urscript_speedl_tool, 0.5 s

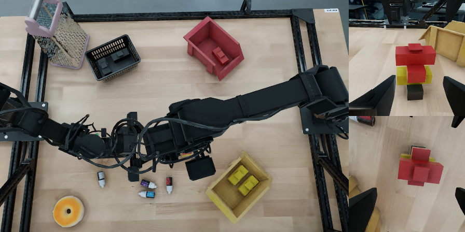R 38 674 102, 0 100 0, -28 -1 96, 79. L -46 723 102, 98 20 7, 7 1 -100, 47. Camera 802, -1 97 25, 100 1 0

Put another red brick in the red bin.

speedl(in_tool([0.012, 0.011, 0.010, -0.01, 0.00, 0.21]), a=5) # right
rq_move(1) # right
speedl(in_tool([-0.003, 0.007, 0.003, 0.10, 0.04, 0.00]), a=5) # left
rq_move(101) # left
